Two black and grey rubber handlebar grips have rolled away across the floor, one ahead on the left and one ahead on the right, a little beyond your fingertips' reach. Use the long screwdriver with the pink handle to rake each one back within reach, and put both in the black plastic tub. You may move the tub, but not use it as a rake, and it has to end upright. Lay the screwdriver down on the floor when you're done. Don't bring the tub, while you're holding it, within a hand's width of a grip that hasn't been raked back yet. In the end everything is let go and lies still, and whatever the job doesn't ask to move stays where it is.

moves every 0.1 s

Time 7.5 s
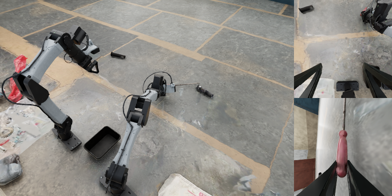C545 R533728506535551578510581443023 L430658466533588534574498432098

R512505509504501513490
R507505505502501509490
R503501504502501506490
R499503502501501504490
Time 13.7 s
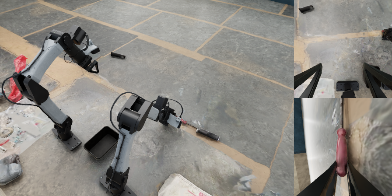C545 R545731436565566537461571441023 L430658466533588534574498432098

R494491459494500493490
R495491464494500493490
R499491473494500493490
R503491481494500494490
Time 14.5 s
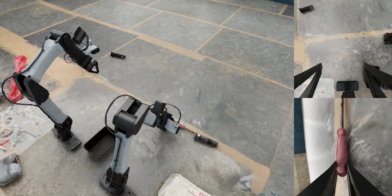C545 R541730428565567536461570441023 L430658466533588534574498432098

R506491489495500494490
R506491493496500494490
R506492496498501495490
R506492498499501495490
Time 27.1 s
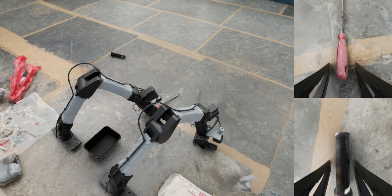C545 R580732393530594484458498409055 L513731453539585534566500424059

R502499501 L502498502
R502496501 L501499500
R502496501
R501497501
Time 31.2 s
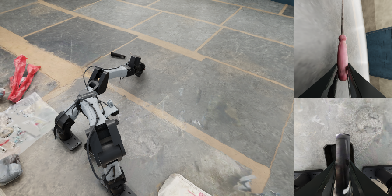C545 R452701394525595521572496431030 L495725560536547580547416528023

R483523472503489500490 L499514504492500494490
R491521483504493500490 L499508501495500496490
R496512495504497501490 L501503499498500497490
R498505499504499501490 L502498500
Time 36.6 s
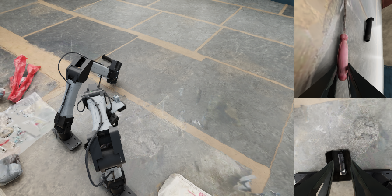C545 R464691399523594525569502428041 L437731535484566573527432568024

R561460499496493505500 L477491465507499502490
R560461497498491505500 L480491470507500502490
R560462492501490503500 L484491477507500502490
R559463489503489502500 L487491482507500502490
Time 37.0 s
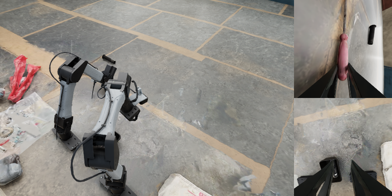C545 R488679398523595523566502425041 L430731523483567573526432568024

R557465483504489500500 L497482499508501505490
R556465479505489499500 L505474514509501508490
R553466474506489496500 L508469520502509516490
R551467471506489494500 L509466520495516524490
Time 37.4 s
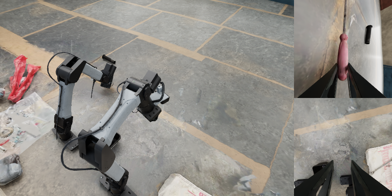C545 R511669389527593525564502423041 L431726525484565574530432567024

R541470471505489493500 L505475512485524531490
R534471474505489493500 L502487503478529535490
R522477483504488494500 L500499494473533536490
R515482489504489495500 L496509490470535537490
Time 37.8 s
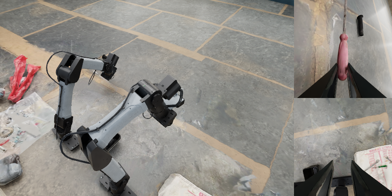C545 R524662378533591527566498424041 L436715528485573567561453564024

R506488498504490497500 L493519487470533534490
R500491503505492498500 L491524486472531530490
R498492507505493499500 L491527487477526524490
R498492507505495500500 L492528491483521519490
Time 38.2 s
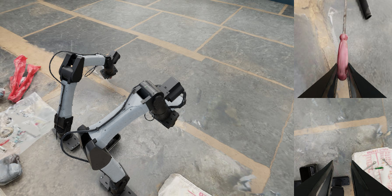C545 R525662376533590528569497427041 L435718524484584551583484553024

R498492507505496500500 L494530497490515514490
R498492507505496500500 L495531501495510510490
R498493505505497499500 L496530505498507507490
R499495504503498499500 L496531506500505506490
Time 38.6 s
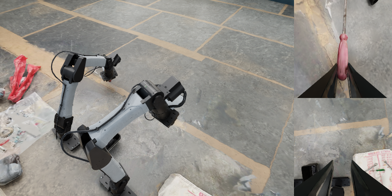C545 R524661377531590531571500429041 L435724522483587546588492548024

R500496502 L497526508501504506490
R500497501 L497521508502504505490
R501497501 L497515509502503505490
R501498500 L497512509503503505490
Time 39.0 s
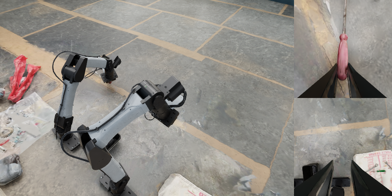C545 R524660378531589532571500430041 L435727522482588545588493547024

R501498500 L497511508502503505490
L497511508502503505490
L496510507502503505490
L495506506502502504490
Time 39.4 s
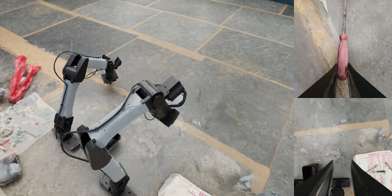C545 R524660378532589533571500430041 L435730523482587546589495545024

L496502504502501503490
L497499503
L498499501
hold
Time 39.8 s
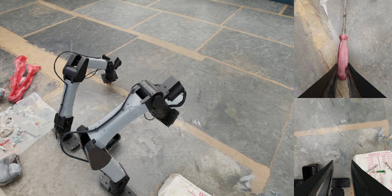C545 R524660378532589533571500430041 L434730524481586548590496544024

hold
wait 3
L503489503501499499490
L507477507502498498490
L522463523509496493490
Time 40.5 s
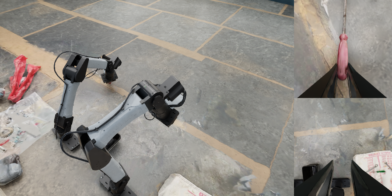C545 R524660378532589533571500430041 L435728525481586548589495544024

L537451539515493488490
L552455549521491483490
L561465551523490479490
L568478549524489475490
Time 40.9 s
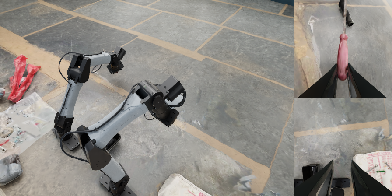C545 R524660378532589533571500430041 L448715541489576564583472548024

L572483552526488470490
L572484553529488465490
L572482554531488461490
L561486549529489461490
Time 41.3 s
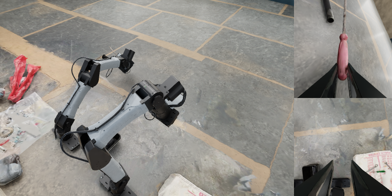C545 R524660378532589533571500430041 L468717555500561579565440546024

L552490546528491462490
L531497536519494469490
L517501529512496474490
L507502522504498477490
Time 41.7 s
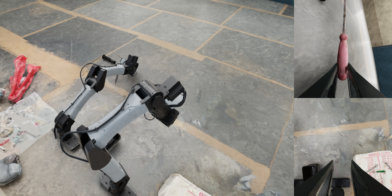C545 R524660378532589533571500430041 L476726563506550587545421542024

L504502520499500478490
L505502517497502479490
L507506512496503482490
L511504504496504487490
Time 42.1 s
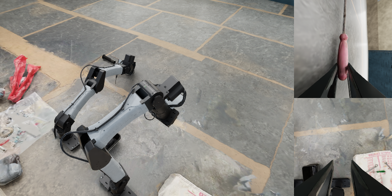C545 R524660378532589533571500430041 L472729569510551585531417546024

L514501500497504491490
L516495499499505493490
L515492500501505494490
L514494500501505495490
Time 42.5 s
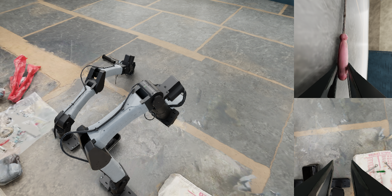C545 R524660378532589533571500430041 L472731569512553584529417548024

L514494500501504495490
L513494500501504495490
L510495500501503496490
L506498499
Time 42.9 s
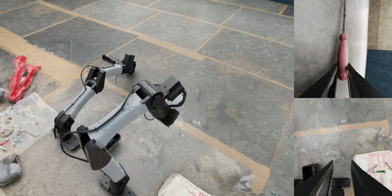C545 R524660378532589533571500430041 L474729569515552584527416547023

L503499500
L502500500
hold
hold
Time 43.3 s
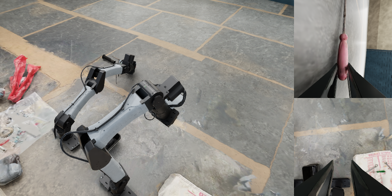C545 R524660378532589533571500430041 L475729569517551584526415546023

hold
hold
hold
hold
L488502496499500502490
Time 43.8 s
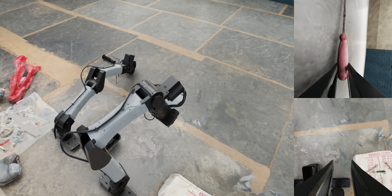C545 R524660378532589533571500430041 L475729569517551585526415546023

L477503492
L465502487498500503490
L455496486497498501490
L451496493496491502490
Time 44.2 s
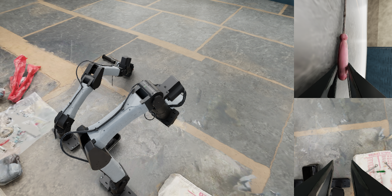C545 R524660378532589533571500430041 L469731564518550584531416544023

L451496499495484502490
L458497497494477504490
L463497489492473505490
L463497480489470506490
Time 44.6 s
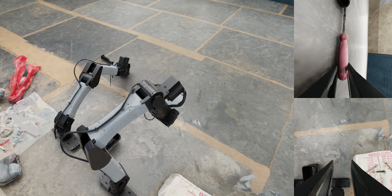C545 R524660378532589533571500430041 L462731564506552585525417550024

L463498472488468507490
L460498461488474507490
L458498452489480507490
L456498445490487507490
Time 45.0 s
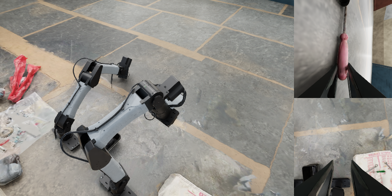C545 R524660378532589533571500430041 L455731554489559580519422560024

L458498445492490506490
L462498448495492504490
L466498449497494504490
L469497453498495503490
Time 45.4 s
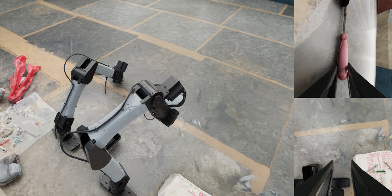C545 R524660378532589533571500430041 L446731539484562577519425564024

L471498455498495503490
L475497462498495503490
L476497466498495503490
L484488483499496505490
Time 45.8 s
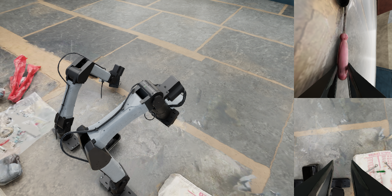C545 R524660378532589533571500430041 L442731529484562577519425564024

L491479498500496507490
L496473505493503515490
L498466508486510522490
L497472505479519529490
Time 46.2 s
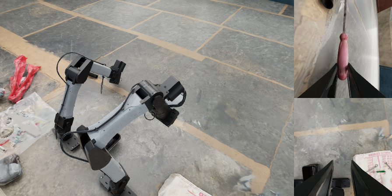C545 R524660378532589533571500430041 L445722533483563576527429565024

L494486496471525534490
L487505485465529537490
L482514478461531537490
L479515473463530533490
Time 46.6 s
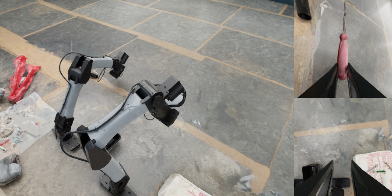C545 R524660378532589533571500430041 L448719535484576563561457567024

L480511473466528529490
L481513474473522523490
L482515478478518518490
L483520481484511513490
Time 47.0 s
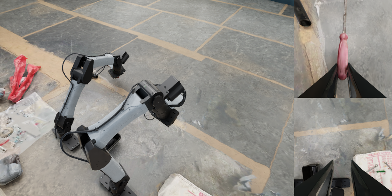C545 R524660378532589533571500430041 L447723530482585549580484557024

L484521487490506510490
L486519492494503507490
L486520494496501506490
L488514496497500505490
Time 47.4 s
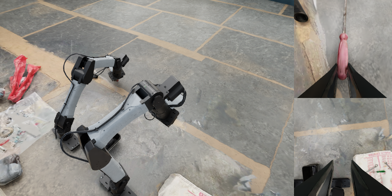C545 R524660378532589533571500430041 L446729528481587546583489554024

L488509497498499505490
L488503497498499504490
L488500496498499504490
L487501496498499505490
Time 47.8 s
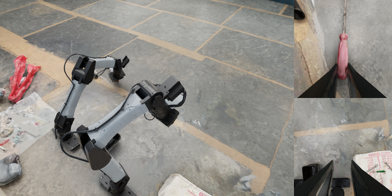C545 R524660378532589533571500430041 L446730529482587546583489554024

L487501495497499505490
L487500496498499505490
L489499496498499504490
L492499497499500504490
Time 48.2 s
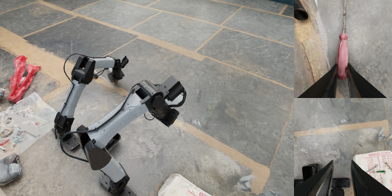C545 R524660378532589533571500430041 L444731528479588544583492555024

L495497498
L498497500
L500496500
L501496501
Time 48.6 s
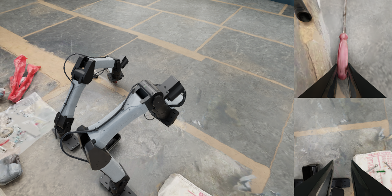C545 R524660378532589533571500430041 L443731527477587543583495555024

L501497501
L502497501
L502497501
L502497501
L502497501
L502497501
L502497501
L502497501
L502497501
L501497501
L501497501
L501497501
L501497501501500499526
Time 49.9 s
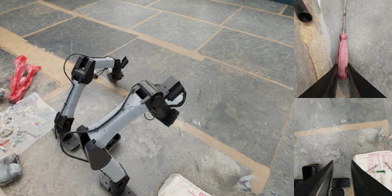C545 R524660378532589533571500430041 L443731527477587543583495555025

L501497501501500499526
L501497501501500499522
hold
hold
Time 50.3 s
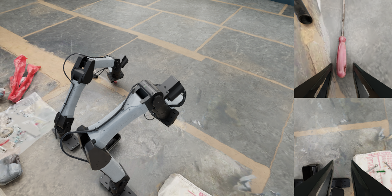C545 R524660378532589533571500430041 L443730528478587545583493555048

L500503498
L502494493
L505485489
L497466489498496499500
L490451490497493498500
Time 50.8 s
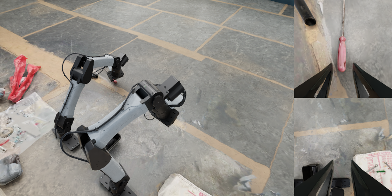C545 R524660378532589533571500430041 L443724527478587545583493555048

L469447500497486496506
L450451507496480494506
L429467511494476493506
L422482511491474492500
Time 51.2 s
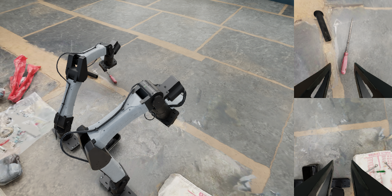C545 R524660378532589533571500430041 L428706533475587543571486569056

L425496508490476491500
L433504508491478490500
L447523508490483492500
L457538508489486493500
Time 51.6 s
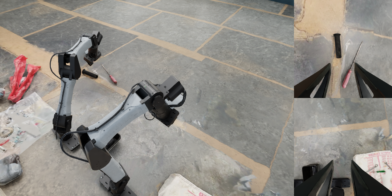C545 R524660378532589533571500430041 L404699539472589537551481584056

L475545506489491494500
L487543505491495495500
L497533502493498496500
L502525501495499496500
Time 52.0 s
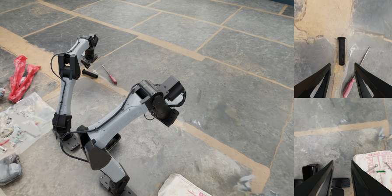C545 R524660378532589533571500430041 L398706540472591531546484587056

L503520501496499497500
L502520501496499497500
L502520501496499497500
L502520501496499497500
